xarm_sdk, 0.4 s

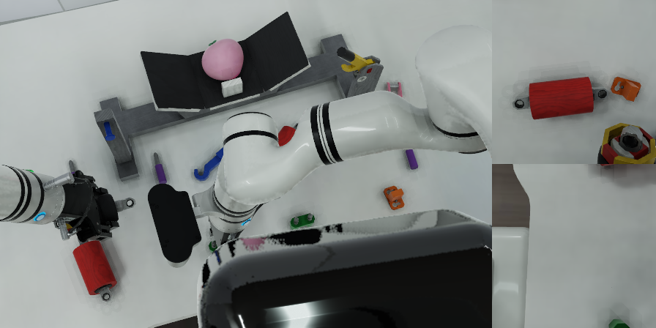R 252 52 23, 0 14 -99, 100 7 1, 31. L 308 198 121, 14 -32 -94, 99 12 10, 42. Camera 16 71 922, 36 -9 -93, -24 -97 0
right.set_servo_cartesian([251.5, 52.1, 22.8, 179.5, -8.1, 94.3])
right.set_gripper_position(478)
left.set_servo_cartesian([307.9, 198.4, 121.5, 173.6, 19.2, 94.6])
left.set_gripper_position(661)

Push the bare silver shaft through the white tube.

right.set_servo_cartesian([249.4, 53.2, 16.5, 179.7, -7.7, 94.4])
right.set_gripper_position(0)
left.set_gripper_position(0)
